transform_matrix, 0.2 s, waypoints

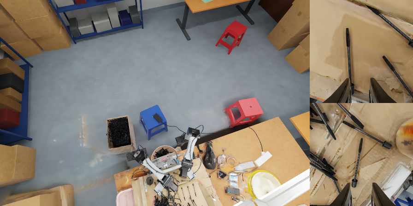R 317 -114 241, 13 -17 -98, -83 -56 -1, 24. L 292 125 192, 28 11 -95, 36 -93 0, 23. Camera 236 -154 1726, -40 13 -90, 31 95 0
right matrix: 0.545 -0.829 0.130 0.317 -0.810 -0.560 -0.173 -0.114 0.216 -0.011 -0.976 0.241; gripper: 0.024
left matrix: 0.890 0.358 0.282 0.292 0.340 -0.934 0.112 0.125 0.304 -0.004 -0.953 0.192; gripper: 0.023

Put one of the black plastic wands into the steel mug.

right matrix: 0.462 -0.882 0.096 0.320 -0.864 -0.472 -0.177 -0.102 0.201 -0.001 -0.980 0.224
left matrix: 0.893 0.375 0.249 0.289 0.362 -0.927 0.097 0.141 0.267 0.004 -0.964 0.195; gripper: 0.024
